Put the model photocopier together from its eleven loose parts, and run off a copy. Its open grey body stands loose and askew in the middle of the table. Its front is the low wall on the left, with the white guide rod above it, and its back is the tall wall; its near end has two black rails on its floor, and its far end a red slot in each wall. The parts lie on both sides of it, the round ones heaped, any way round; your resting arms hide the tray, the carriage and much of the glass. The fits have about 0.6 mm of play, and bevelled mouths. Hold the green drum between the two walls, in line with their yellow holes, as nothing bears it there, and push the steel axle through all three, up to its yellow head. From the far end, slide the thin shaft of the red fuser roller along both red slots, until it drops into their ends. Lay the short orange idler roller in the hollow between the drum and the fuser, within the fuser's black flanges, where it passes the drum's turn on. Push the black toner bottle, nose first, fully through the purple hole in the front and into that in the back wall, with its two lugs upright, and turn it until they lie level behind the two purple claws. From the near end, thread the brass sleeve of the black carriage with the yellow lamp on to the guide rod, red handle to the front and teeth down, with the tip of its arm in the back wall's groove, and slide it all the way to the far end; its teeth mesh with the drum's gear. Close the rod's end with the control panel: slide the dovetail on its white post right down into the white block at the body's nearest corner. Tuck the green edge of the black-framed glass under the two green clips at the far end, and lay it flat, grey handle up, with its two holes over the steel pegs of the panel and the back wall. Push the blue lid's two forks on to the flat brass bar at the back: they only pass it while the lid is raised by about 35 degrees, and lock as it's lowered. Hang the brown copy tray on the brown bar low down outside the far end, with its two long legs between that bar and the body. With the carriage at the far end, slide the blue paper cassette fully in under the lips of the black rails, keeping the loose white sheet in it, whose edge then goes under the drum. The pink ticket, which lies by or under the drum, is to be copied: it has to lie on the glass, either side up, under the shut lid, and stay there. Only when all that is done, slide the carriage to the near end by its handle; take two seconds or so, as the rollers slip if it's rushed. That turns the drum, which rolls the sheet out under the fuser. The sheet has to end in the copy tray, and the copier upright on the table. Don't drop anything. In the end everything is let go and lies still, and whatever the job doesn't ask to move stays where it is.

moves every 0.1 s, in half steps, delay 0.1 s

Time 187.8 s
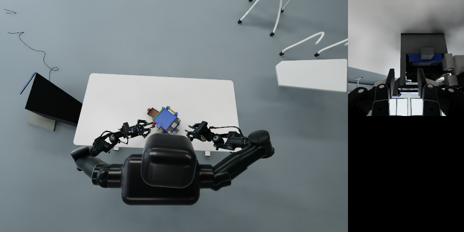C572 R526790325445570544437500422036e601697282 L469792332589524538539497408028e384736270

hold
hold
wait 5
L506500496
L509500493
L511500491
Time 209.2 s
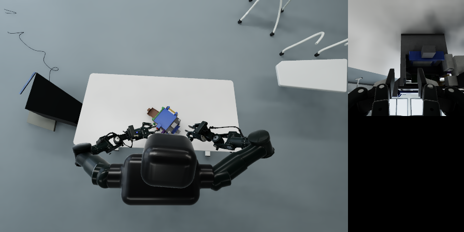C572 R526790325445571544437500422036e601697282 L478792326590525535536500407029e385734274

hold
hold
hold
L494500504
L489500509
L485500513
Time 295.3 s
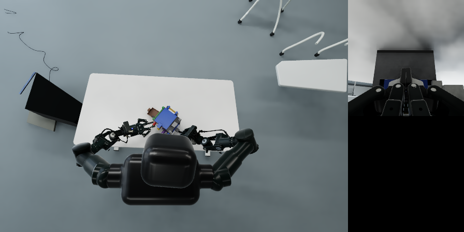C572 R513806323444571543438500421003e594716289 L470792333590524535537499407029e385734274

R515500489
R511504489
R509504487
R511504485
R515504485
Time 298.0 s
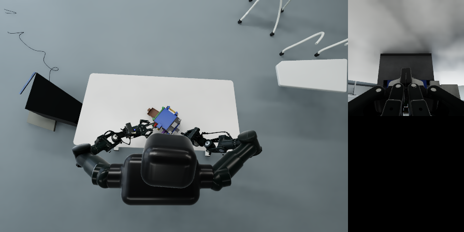C572 R517806320444571544438500421003e596714286 L474791331589524538539501408029e385734273

L516506477
L518506476
L516506477
L512504479
L509504483
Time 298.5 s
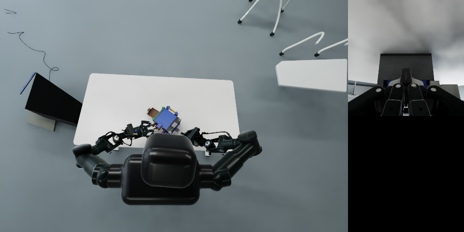C572 R517806320444571544438500421003e596714286 L476791330589524538539500408029e385735273

L509506483
L507506483
L507504483
L507504483
L507506483
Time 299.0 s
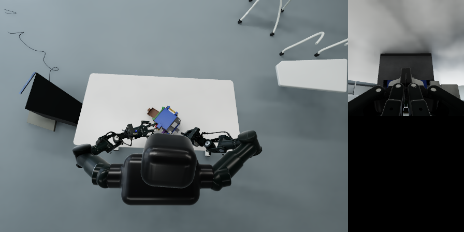C572 R517806320444571544438500421003e596714286 L476791329589524538539500408029e385735273

L507506485
L503504490
L501504492
L501504492
L502504494
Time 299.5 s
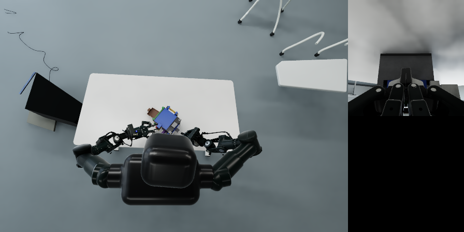C572 R517806320444571544438500421003e596714286 L477791328590524537538500407029e385735273

L500504494
L500500500
hold
hold
L487500489
L476500478
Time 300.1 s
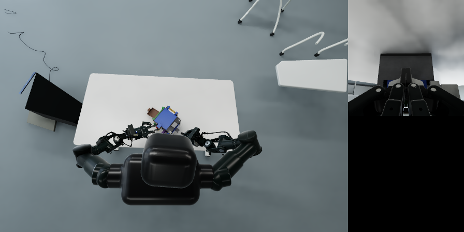C572 R517806320444571544438500421003e596714286 L477792327590524536537499407029e385735272

L470502476496496498500
L468504481490492495500
L474508496479486492500
L481512512471482490500
L485512517469480489500
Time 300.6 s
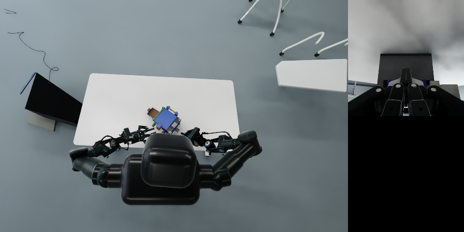C572 R517806320444571544438500421003e596714286 L471793322590525537540490409029e382734268

L488512519469480487500e505512484
L487512517469482487500e505512484
L488512519469482489500
L488514519469480489500
L488512519469480487500
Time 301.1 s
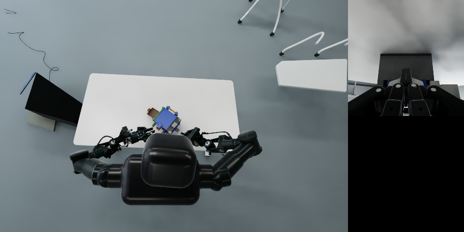C572 R517806320444571544438500421003e596714286 L468798324586528543551456426029e383736265

L487512515473482488500
L487510517477484492500
L489508515481488494500
L491506515481488492500
L489508515479486492500
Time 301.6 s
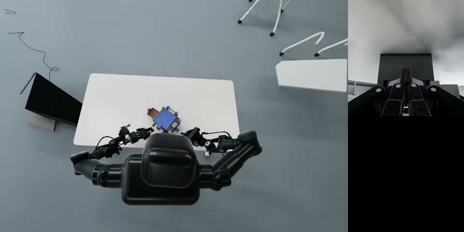C572 R517806320444571544438500421003e596714286 L466801326583530546554437444029e383737264

L489508515479486494500
L493504513490492497500
L495500510
L495498510
L495498510
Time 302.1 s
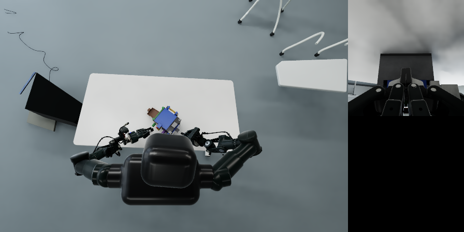C572 R517806320444571544438500421003e596714286 L465802327582533547554428457029e383737263

L495498510
L495498510
L497498508
L497500506
L498500504
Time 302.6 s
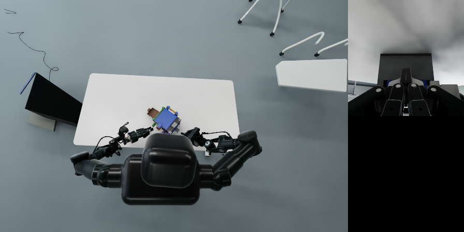C572 R517806320444571544438500421003e596714286 L465802328581533548554428457029e383737263

hold
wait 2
L507498509
L513498517
L513500517
L511502515
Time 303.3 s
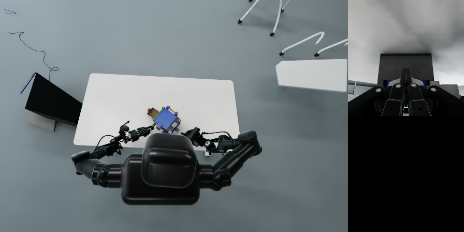C572 R517806320444571544438500421003e596714286 L466802330581532548554428457029e384738265

L509502513
L511500511
L509500511
L509502511
L507502507
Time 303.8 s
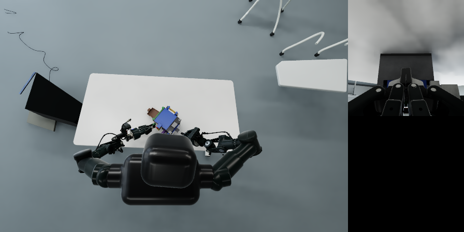C572 R517806320444571544438500421003e596714286 L469802334581532548554428457029e386739267

L504502504
hold
hold
hold
hold
L500500498500498500482
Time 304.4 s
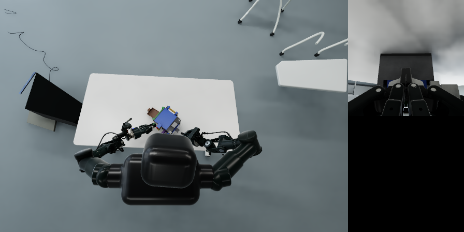C572 R517806320444571544438500421003e596714286 L470802335581532548554428457029e387740267

L500500498500498500482
L500500498500500500490
L500500498498500500494
L500500498498500500494
L500502498500500500494
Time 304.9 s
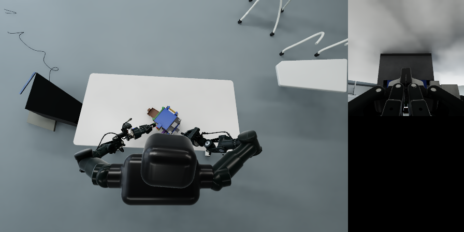C572 R517806320444571544438500421003e596714286 L470802335581532549555428458018e387739267

L500498498500500500504
L500494500
L498496500509500511500
L498498500518500523500
L500498500520500526500
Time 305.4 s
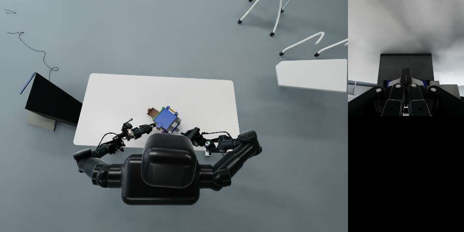C572 R517806320444571544438500421003e596714286 L470802335580534550557431456018e386739267

L500498500520500526500
L498498498520500526500
L498498498520500526500
L498498500520500524500
L500498500520500524500
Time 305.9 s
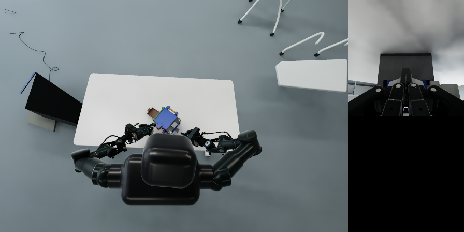C572 R517806320444571544438500421003e596714286 L469802335569543558573460444018e384736267

L500498500520500526500
L500498500520500526500
L500500500520500526500
L500500500520500526500
L500500500520500524500
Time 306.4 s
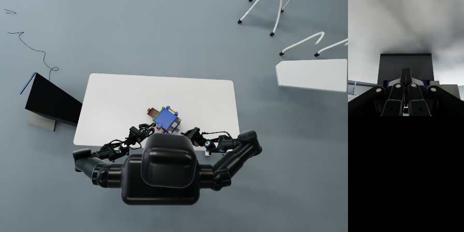C572 R517806320444571544438500421003e596714286 L469802335558547567578491439017e384737268

L500500500520500524500
L500500500511500515500
Le501498510
hold
hold
